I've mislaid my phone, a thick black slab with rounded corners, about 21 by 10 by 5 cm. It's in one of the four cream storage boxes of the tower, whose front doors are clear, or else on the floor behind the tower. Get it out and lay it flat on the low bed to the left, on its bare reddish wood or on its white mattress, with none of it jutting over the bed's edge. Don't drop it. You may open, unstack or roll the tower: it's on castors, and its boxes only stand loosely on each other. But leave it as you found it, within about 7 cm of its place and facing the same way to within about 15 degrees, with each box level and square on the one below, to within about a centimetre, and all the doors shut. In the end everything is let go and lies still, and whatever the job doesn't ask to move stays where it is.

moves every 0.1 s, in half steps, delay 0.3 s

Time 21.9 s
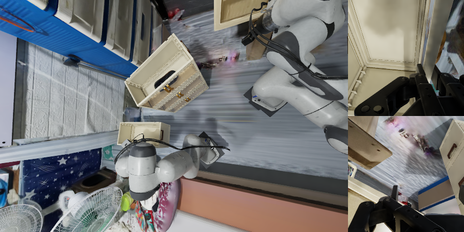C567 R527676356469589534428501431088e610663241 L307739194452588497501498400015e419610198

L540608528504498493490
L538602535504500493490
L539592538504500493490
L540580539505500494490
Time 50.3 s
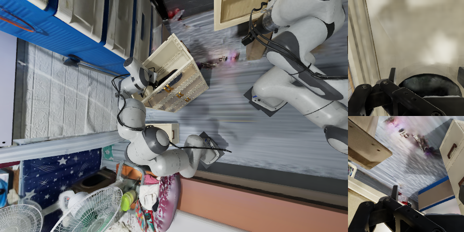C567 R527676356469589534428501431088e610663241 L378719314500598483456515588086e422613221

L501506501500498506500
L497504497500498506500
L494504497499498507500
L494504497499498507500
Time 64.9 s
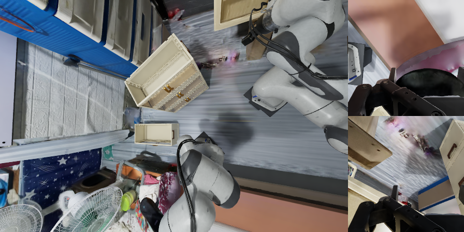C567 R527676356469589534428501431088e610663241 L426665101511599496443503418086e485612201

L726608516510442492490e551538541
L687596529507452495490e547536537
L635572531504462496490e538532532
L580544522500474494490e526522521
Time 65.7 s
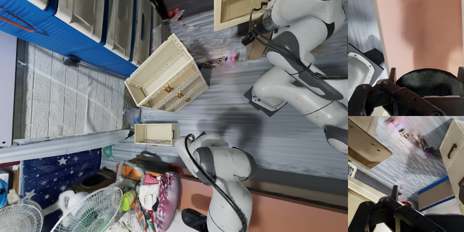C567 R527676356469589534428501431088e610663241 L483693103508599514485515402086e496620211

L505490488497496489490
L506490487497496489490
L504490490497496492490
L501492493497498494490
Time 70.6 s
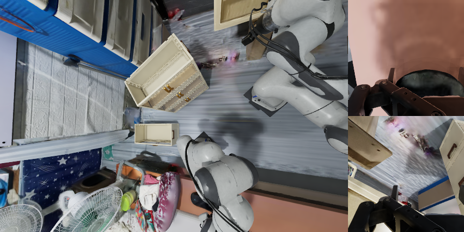C567 R527676356469589534428501431088e610663241 L484740104513598514490516402088e498620200

L510382498
L501360499502502507500
L496350502503504508500
L493348505502504510500
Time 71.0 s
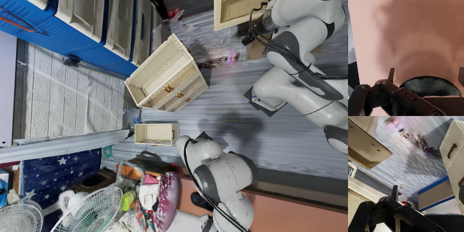C567 R527676356469589534428501431088e610663241 L488735104515598513492515401088e497620202

L492348506503504511500
L491350510503504511500
L491350510503506511500
L491350510505506510500
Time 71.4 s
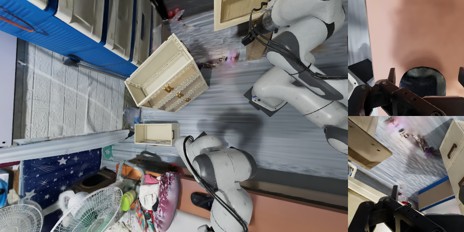C567 R527676356469589534428501431088e610663241 L489716103516598513492514401088e497620209

L489390512505506510500
L489430512505506510500
L489464515505506510500
L488482516506506508500
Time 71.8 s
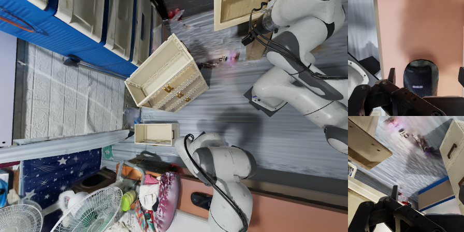C567 R527676356469589534428501431088e610663241 L489696102515598513493514401088e496620212

L487486518506506508500
L487486515506506508500
L489486512503506508500
L492488506502504504500
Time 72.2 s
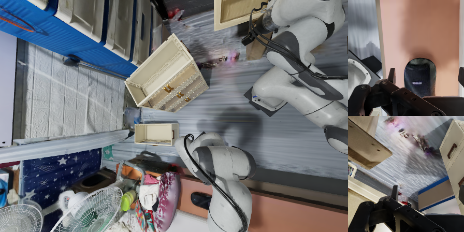C567 R527676356469589534428501431088e610663241 L489691102515598513493514401088e496620212

L494492503
L497496500
hold
hold
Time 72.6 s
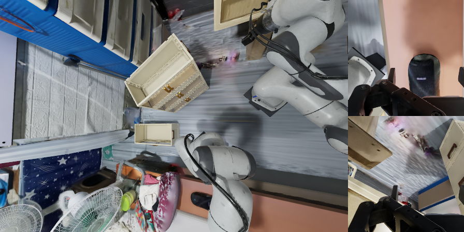C567 R527676356469589534428501431088e610663241 L488689104512598514490516402088e496620212

hold
L488500495497500500500e500500497
L460494485494500500500e497496492
L412486469489500501500e492490485
L355480454482498502500e486484474
L296476447475496504500e477478466
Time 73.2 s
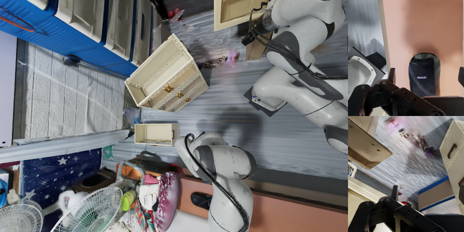C567 R527676356469589534428501431088e610663241 L487689104512598514489515402088e496621212

L247476457472496504500e467472459
L207478477471494508500e457466455
L286492489480494504500e462470465
L268498514482492508500e455470467
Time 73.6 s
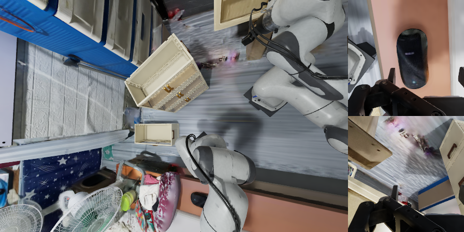C567 R527676356469589534428501431088e610663241 L466684098508600505487506401088e495619209

L242502543482490516500e453470468
L299504539487490515500e465480479
L269508576489492517500e459478479
L248514614491490522500e452476478
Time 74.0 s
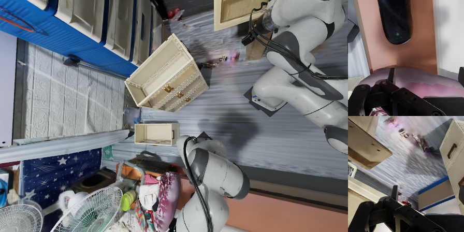C567 R527676356469589534428501431088e610663241 L427679099503600494486494401088e490615204

L305518593494490519500e464482486
L290526633498490520500e457480485
L287534669503488524500e453480487
L341532633504488520500e464486492
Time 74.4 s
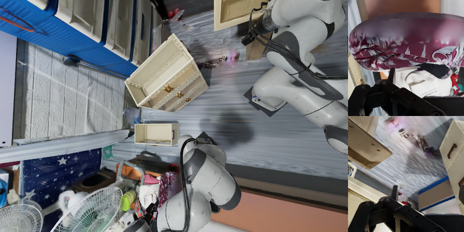C567 R527676356469589534428501431088e610663241 L391677112493599488488488402088e485612200

L342540667505488518500e461484492
L350546688509486519500e459484495
L352550722515486522500e457486496
L372558735518486519500e457486499
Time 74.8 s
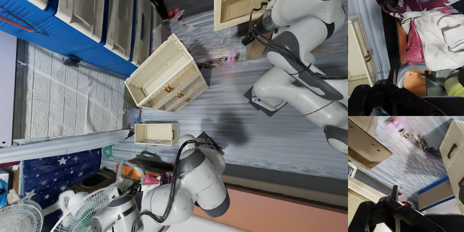C567 R527676356469589534428501431088e610663241 L361678136483598488490487401088e480610198

L401560718518484516500e459488501
L432558682516484512500e465490503
L455550635515486508500e472492501
L474540582512488505500e479494502
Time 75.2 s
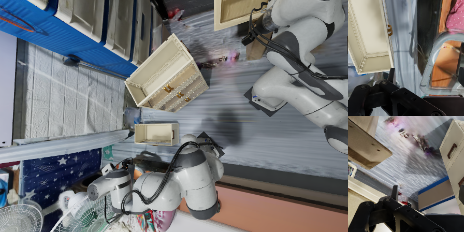C567 R527676356469589534428501431088e610663241 L340682170474596494494492400088e475608198

L485530535507488504500e486496501
L492524506506490503500
L494522495503490503500
L495522493503492503500
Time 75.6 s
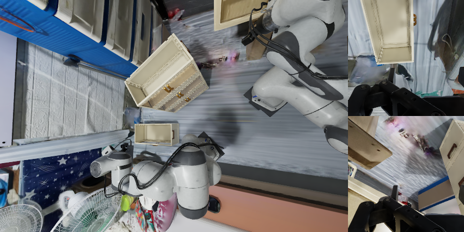C567 R527676356469589534428501431088e610663241 L333686193470596499497498400088e472607198

L495522493503492503500
L495522493503492503500
L497520492501494501500
L498514493
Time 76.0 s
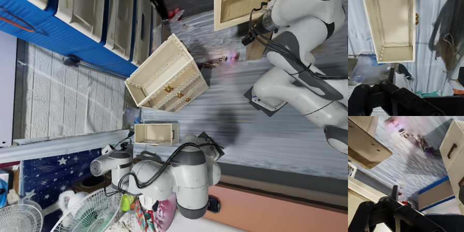C567 R527676356469589534428501431088e610663241 L333686194470595500498499400088e471607198

L497506494
L497500497
hold
hold
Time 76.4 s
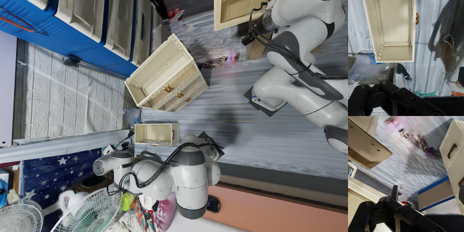C567 R527676356469589534428501431088e610663241 L332689193469595500501500400088e471607198

hold
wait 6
L490528496501500501494
L480556495500500503494
L471584493500500506500
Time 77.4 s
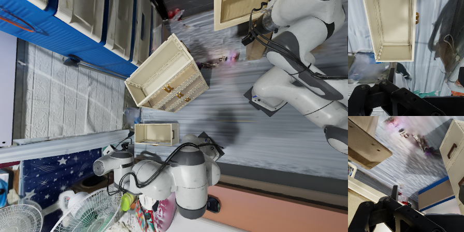C567 R527676356469589534428501431088e610663241 L332689193469595500501500400088e470607198

L477578495
L476584494500500506495
L473584494502502507495
L471590493500502508500
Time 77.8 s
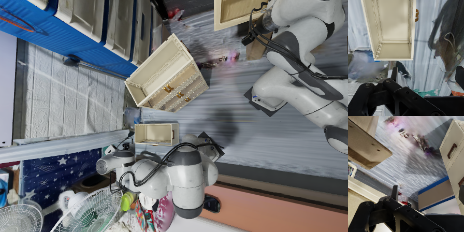C567 R527676356469589534428501431088e610663241 L329694192467594499502500400082e467606198

L480572495500502506500
L477576495500504506495
L474580496502504507495
L470590494500504508500
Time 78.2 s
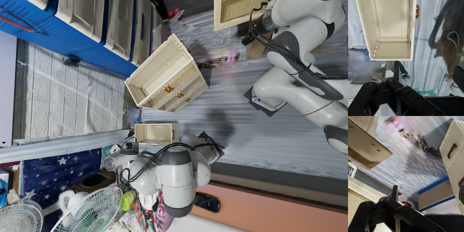C567 R527676356469589534428501431088e610663241 L325706191464593499503500400077e459605198

L479574497500504506500
L479580500500504506495
L479582502500504506495
L476592503500506506500
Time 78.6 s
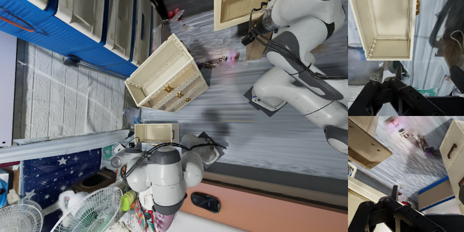C567 R527676356469589534428501431088e610663241 L320718190460592499503500400072e448604197

L485572502499506504500
L486578501499506504500
L483582501499504504500
L480588501497504506500
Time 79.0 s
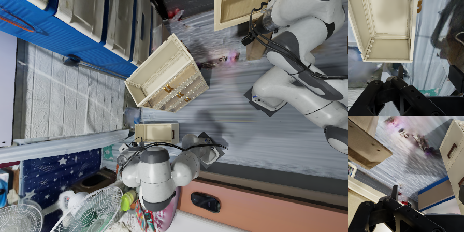C567 R527676356469589534428501431088e610663241 L317727189458591499503501400067e438605197

L479598500496506504500
L477600501494506503500
L480580498496506502500
L480580492
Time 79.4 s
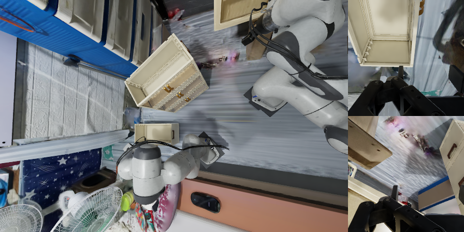C567 R527676356469589534428501431088e610663241 L316740189455589500504502400067e424608197

L481586491
L483596492
L486600498e408576408
L486606503e410584418
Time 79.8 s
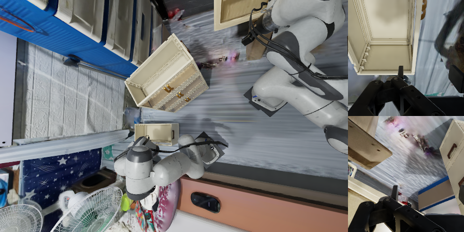C567 R527676356469589534428501431088e610663241 L315750189454589499502500400067e412613193

L486606506
L490598508
L492574506
L492562503
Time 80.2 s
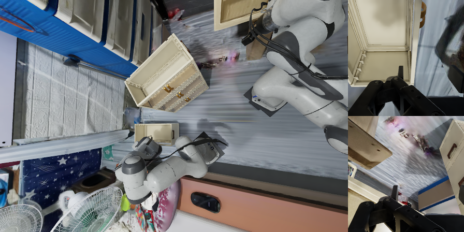C567 R527676356469589534428501431088e610663241 L314763188455589499501500400067e401623180

L490552502
L492544500e470538494
L494540500e473532500
L496534502
